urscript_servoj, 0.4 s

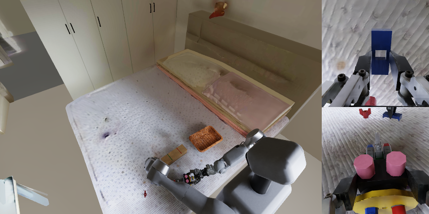R joints -16 43 -77 100 46 8 12, 340 50 78, 37 78 -50, 90 -43 1, 64. L joints -33 -72 128 -68 -91 23 22, 509 260 39, 0 0 -100, -86 -50 0, 23. Camera 41 520 1495, 56 -40 -73, -58 -81 0
servoj([-0.2852, 0.7535, -1.3443, 1.7522, 0.7985, 0.1457, 0.2074]) # right
rq_move(70) # right
servoj([-0.5835, -1.2530, 2.2411, -1.1901, -1.5846, 0.4032, 0.3838]) # left
rq_move(188) # left

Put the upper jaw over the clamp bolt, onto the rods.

rq_move(128) # right
servoj([-0.6862, -1.2134, 2.1876, -1.3955, -1.7408, 0.5108, 0.2026]) # left
rq_move(244) # left
